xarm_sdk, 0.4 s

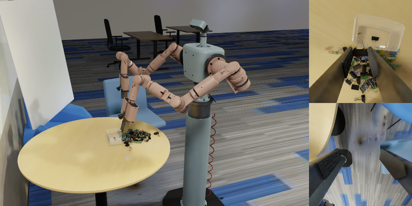R 430 -425 110, 3 -1 -100, -3 -100 1, 82. L 566 81 90, 26 -6 -96, 8 -99 8, 31. Camera 956 1671 856, -33 -88 -34, -94 35 0
right.set_servo_cartesian([430.4, -425.4, 110.2, 179.5, -2.0, -1.5])
right.set_gripper_position(849)
left.set_servo_cartesian([566.4, 81.2, 90.3, 175.1, -14.9, 5.8])
left.set_gripper_position(319)

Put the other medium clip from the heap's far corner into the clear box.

right.set_servo_cartesian([430.3, -425.5, 110.3, 179.4, -2.0, -1.5])
left.set_servo_cartesian([609.8, 56.6, 59.1, 173.7, -17.4, -8.5])
left.set_gripper_position(251)
